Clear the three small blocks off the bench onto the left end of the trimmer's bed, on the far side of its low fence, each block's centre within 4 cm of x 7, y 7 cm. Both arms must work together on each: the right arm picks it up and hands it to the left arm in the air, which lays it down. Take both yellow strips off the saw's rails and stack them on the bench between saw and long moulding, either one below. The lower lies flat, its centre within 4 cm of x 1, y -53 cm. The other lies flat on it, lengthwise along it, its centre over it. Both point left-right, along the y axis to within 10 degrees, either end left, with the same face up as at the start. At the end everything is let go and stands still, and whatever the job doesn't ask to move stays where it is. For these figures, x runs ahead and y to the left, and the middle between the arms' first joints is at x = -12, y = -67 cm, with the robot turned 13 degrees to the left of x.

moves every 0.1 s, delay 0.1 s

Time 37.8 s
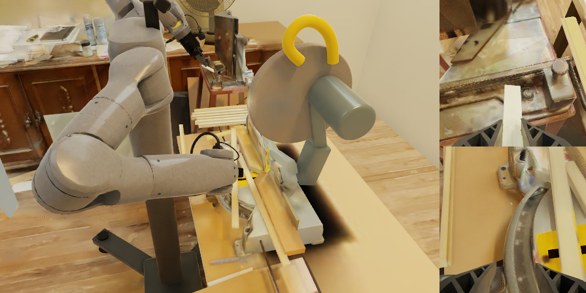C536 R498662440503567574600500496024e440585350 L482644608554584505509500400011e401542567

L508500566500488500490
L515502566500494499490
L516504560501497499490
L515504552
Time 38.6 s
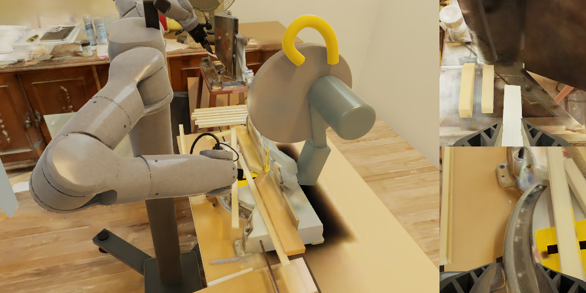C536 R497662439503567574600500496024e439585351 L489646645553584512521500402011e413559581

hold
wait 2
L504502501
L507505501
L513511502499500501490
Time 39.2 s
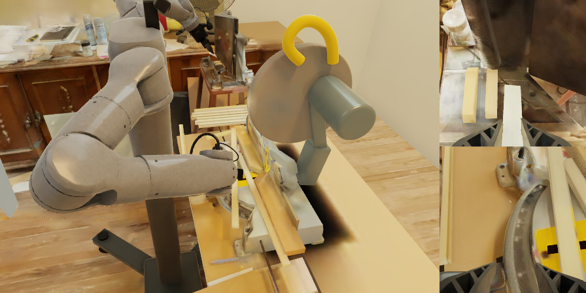C536 R497662439503567574600500496024e439585351 L490647646554584512521500402011e414562582

L517515503
L515518501
L509520501
L504518501
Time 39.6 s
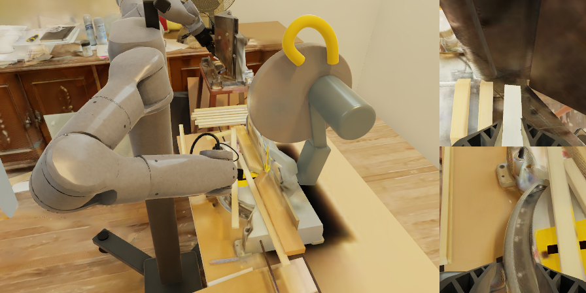C536 R497662439503567574600500496024e439585351 L496654647553584511521500402011e418567584

L501516500
L499513500
L498513500
L497511500
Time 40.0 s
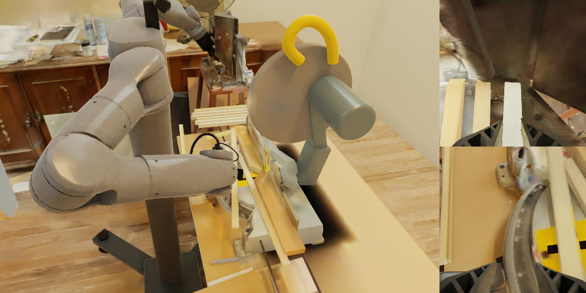C536 R497662439503567574600500496024e439585351 L497658647554584511521500402011e419570585

L497509499
L497506499500500501514
L497504499500500501508
L498503499500500501505
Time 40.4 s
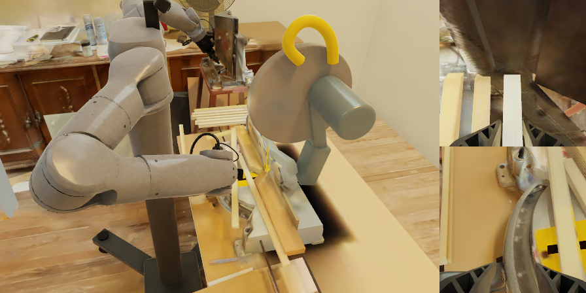C536 R497662439503567574600500496024e439585351 L496660647553584511521500402019e420571585

hold
hold
hold
L499496499
L498491499
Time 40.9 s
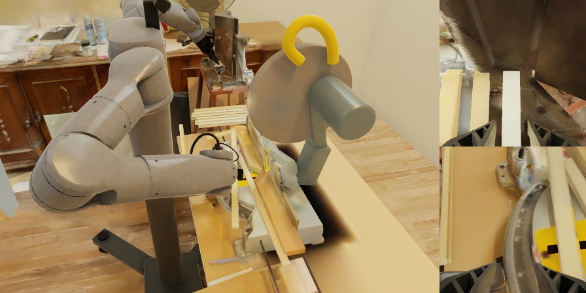C536 R497662439503567574600500496024e439585351 L496660646552584511521500402019e419570584

L493480499
L490471496
L481468486500499501500
L475468476500500502500
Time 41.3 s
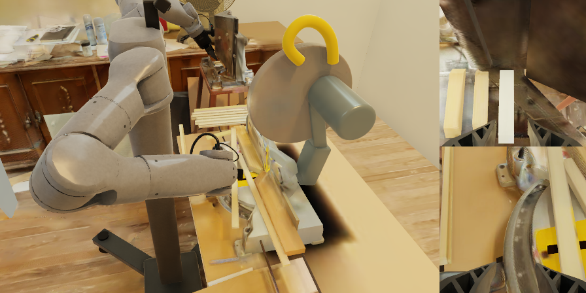C536 R497662439503567574600500496024e439585351 L492651643552585511522499402019e414562581

L473476460499500507500
L475483448498500511500
L485492437497501513500
L493498435497500514500
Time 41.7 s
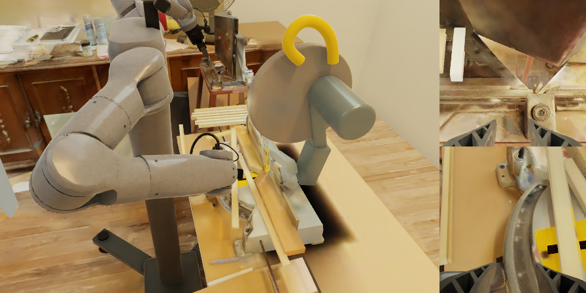C536 R497662439503567574600500496024e439585351 L481645624538592509523500403019e407548574

L503505432497499511500
L508509432497499509500
L510513431497499507505
L513515432498498505505e510501505
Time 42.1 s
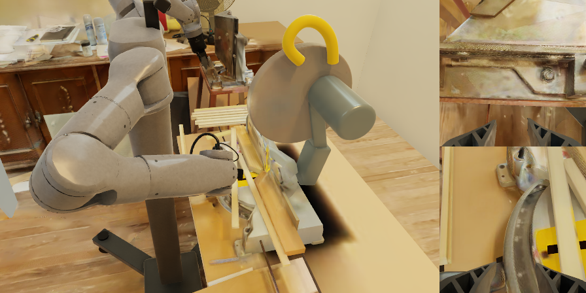C536 R497662439503567574600500496024e439585351 L482649597523597507527500404020e406545572

L513517430497498505506e516504510
L511518431497498505500
L511518431497498505500
L511518430497498505500
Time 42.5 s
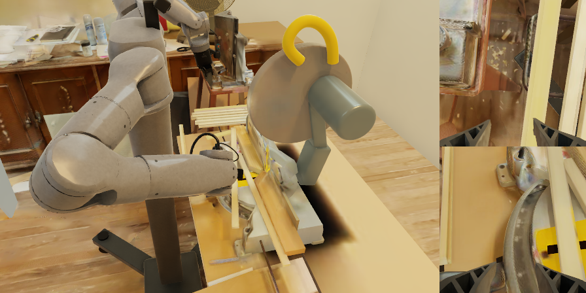C536 R497662439503567574600500496024e439585351 L487656570515599506533500406026e413553578

L512519429497498505506
L512519428496499505506
L513518426495499504505
L514518425495497504500
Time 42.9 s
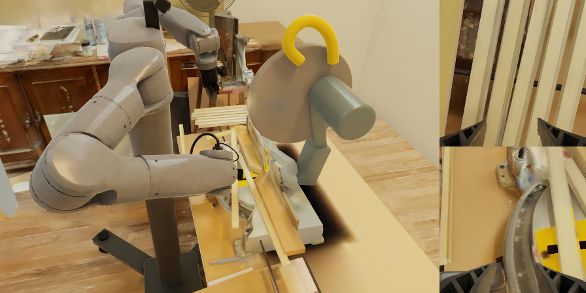C536 R497662439503567574600500496024e439585351 L491664544506600506538503407032e427578584

L513516430494497504500
L511513437494498504500
L509508460498500502500
L508504478500501500500
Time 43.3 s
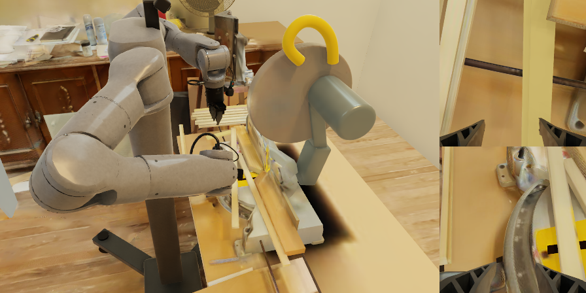C536 R497662439503567574600500496024e439585351 L494670520500600500541500409033e443602581

L505502491
L502500498e507496500
Le504496501
hold
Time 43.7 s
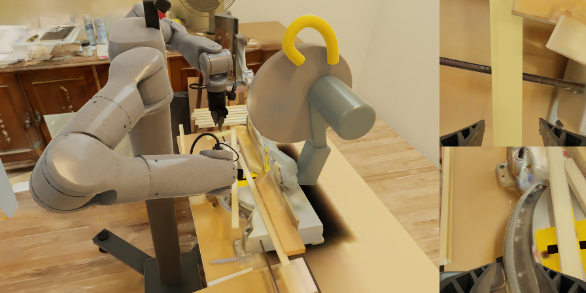C536 R497662439503567574600500496024e439585351 L495671517500600500541500409033e448602581

hold
hold
L501503501500500500505
L500506501500500500505
L499512501500500501505
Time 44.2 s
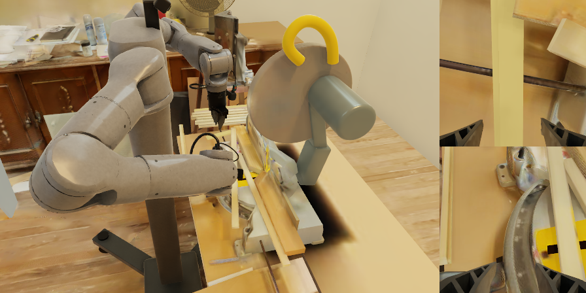C536 R497662439503567574600500496024e439585351 L496672517501600500541499409037e449602581

L498516501e505494501
L499517500e506492502
L500515504
L500512502
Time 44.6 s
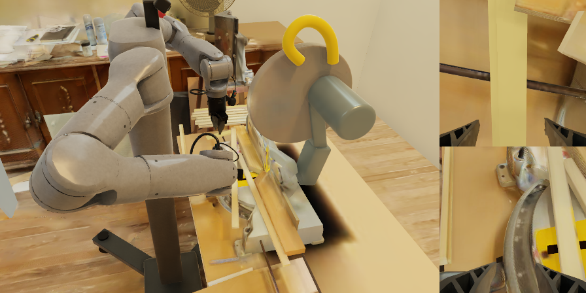C536 R497662439503567574600500496024e439585351 L495678518500600500541500409040e449601581

L499510500
L499507499
L499505499e506494501
L500503499500501500460e506493501
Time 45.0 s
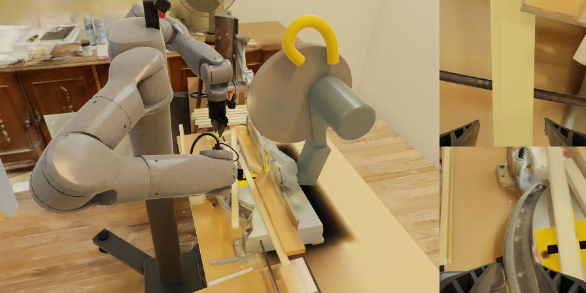C536 R497662439503567574600500496024e439585351 L495681518500600499541499409040e450601581

L501500501501501499460
L501500500500500500476
L500500500500500500478
L500500500500500500478
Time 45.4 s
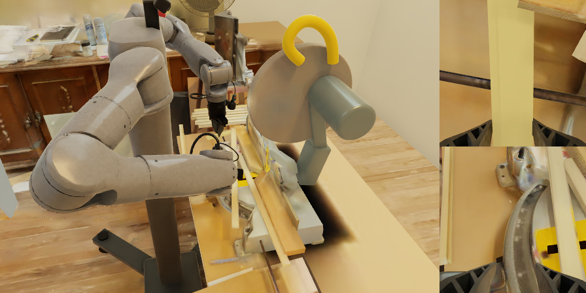C536 R497662439503567574600500496024e439585351 L495681518500600500541500409023e451599581

L500500500500500500478
L499500506500504500490
L497500511500507500490
L496499518501509500490
L496499521500512500490
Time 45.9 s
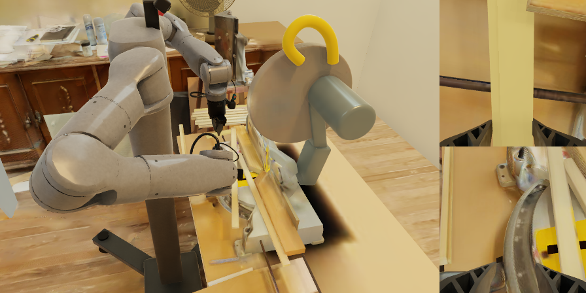C536 R497662439503567574600500496024e439585351 L494681522500600500532500405023e448597582

L497495517500508500490
L498492511501503500490
L499486505
L500482504e497486504
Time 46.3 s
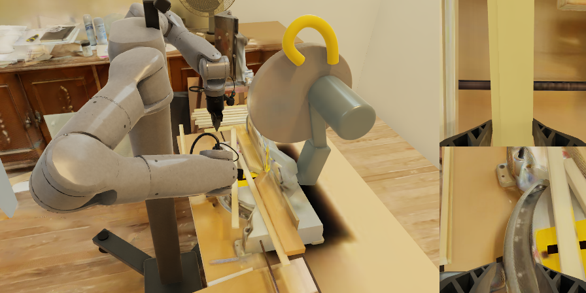C536 R497662439503567574600500496024e439585351 L493678526499600500524500403023e444593584

L501484504e498487503
L501488504
L500494502
L500498501
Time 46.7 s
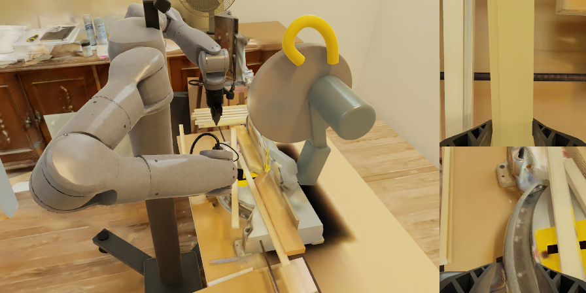C536 R497662439503567574600500496024e439585351 L493673527500600500524500403023e443589585

hold
hold
L497498505498501497490
L493496509496502495490
L483494517494503493490
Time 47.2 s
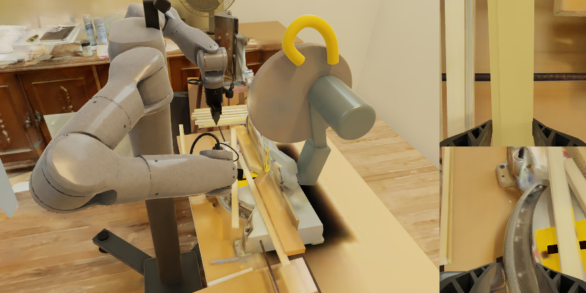C536 R497662439503567574600500496024e439585351 L492672528504600496522496402023e435585585

L477493522492505489490
L471494523493506490490
L468496521494506492490
L468498515494509492490
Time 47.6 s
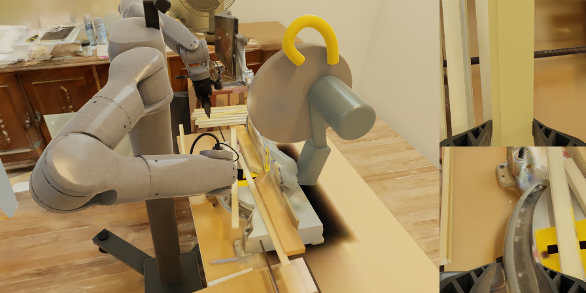C536 R497662439503567574600500496024e439585351 L484669535520596483508481402023e414570582

L465500511494512493490
L464505500496518495490
L465509494498523496490
L470513483499527498490
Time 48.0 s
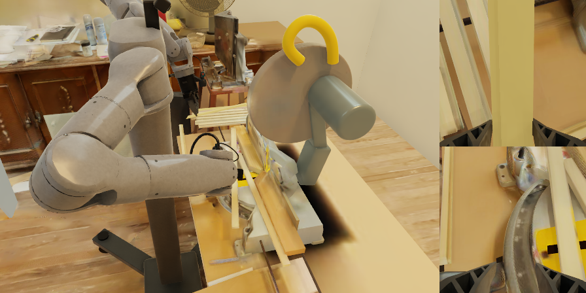C536 R497662439503567574600500496024e439585351 L471670535524592470477475406023e403560577

L474516478501529500490
L484516470502530501490
L492516469504531501490
L501514469505532500490
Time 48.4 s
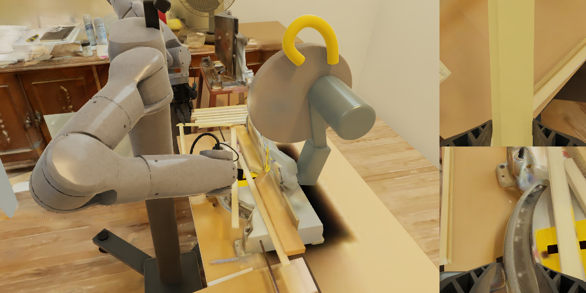C536 R497662439503567574600500496024e439585351 L463677526509594468439480423023e411565581

L505513471506531500490
L512511475507531499490
L516510479508531498490
L520508486508526497490
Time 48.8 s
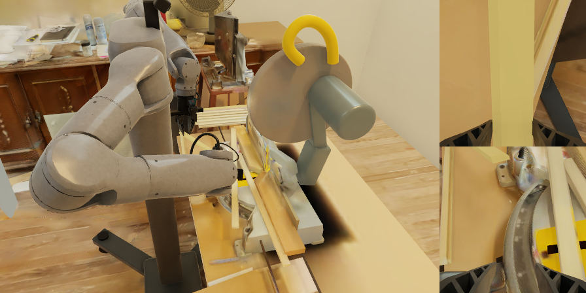C536 R497662439503567574600500496024e439585351 L466683518496598480411488457023e426582585

L520505490507523497490
L518504496507520497490
L518502500508517496490
L518506504509515496490
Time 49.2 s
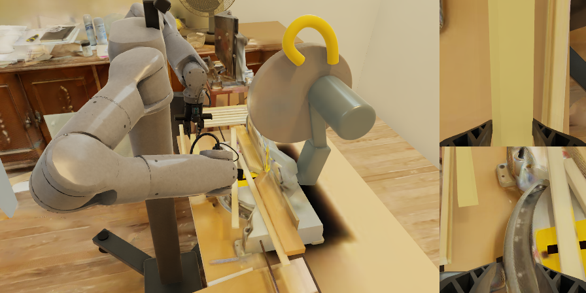C536 R497662439503567574600500496024e439585351 L474684517496600491401495485023e441591585

L518511505509513496490
L512519503506508497490
L505524500504504499490e527503493
L499521500e521502494
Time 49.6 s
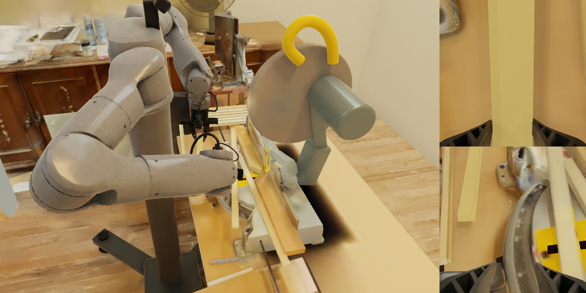C536 R497662439503567574600500496024e439585351 L478691518500600499400500497023e451593583

L501514502
L500508500
L498505499
L499503499
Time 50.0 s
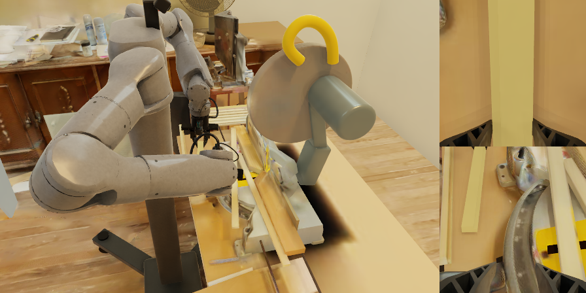C536 R497662439503567574600500496024e439585351 L479695518500600500400500498023e455594582

hold
hold
hold
L499501500500500500514
L499500500500500500513
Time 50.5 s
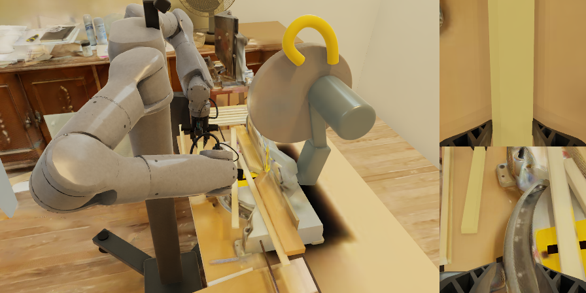C536 R497662439503567574600500496024e439585351 L479695518500600500400500498024e455594582

L499500500500500500510
hold
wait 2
L500495500
L500490500
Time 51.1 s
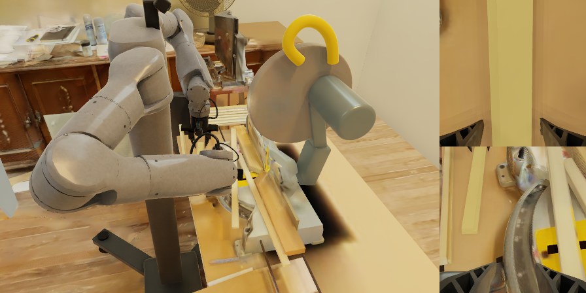C536 R497662439503567574600500496024e439585351 L478695518500600500400500498034e454593582

L504474501496499501500
L506460501492499503500
L512455506490494502500
L515456510489489502500
